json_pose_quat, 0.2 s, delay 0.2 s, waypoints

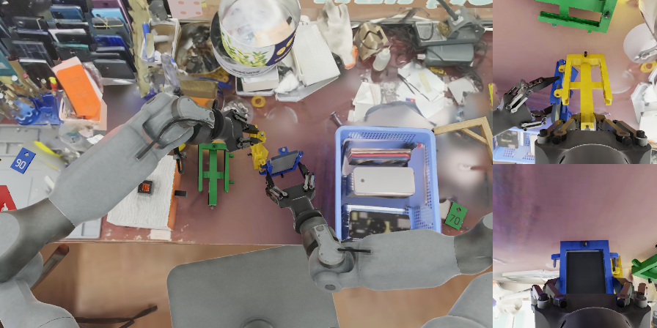R 445 -129 64, 87 12 -48, -14 99 0, 79. L 500 -77 166, 0 -61 -79, 100 0 0, 20. Camera 177 11 1228, 24 -4 -97, -18 -98 0
{"right": {"position": [0.445, -0.129, 0.064], "rotation": [0.509, -0.058, 0.858, 0.036], "gripper": 0.079}, "left": {"position": [0.500, -0.077, 0.166], "rotation": [0.226, 0.670, 0.669, -0.226], "gripper": 0.020}}

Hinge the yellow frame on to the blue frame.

{"right": {"rotation": [0.511, -0.057, 0.857, 0.033], "gripper": 0.039}, "left": {"position": [0.499, -0.076, 0.161], "rotation": [0.226, 0.670, 0.669, -0.227], "gripper": 0.000}}
